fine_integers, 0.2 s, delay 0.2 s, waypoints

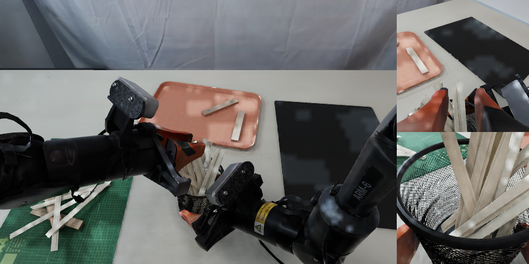R 253 -17 36, 57 69 -45, 77 -64 -1, 87. L 261 4 175, 52 -76 -40, -79 -60 12, 21. Camera -12 -14 483, 70 1 -72, 0 -100 -1
25325,-1710,3609,-21267,-9865,-13027,8696,26095,395,17454,20441,-9118,12425,2135

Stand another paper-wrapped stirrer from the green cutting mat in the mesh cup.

25353,-1779,3651,-21280,-9884,-13032,7812,23664,12569,18740,24807,-10037,13206,2148
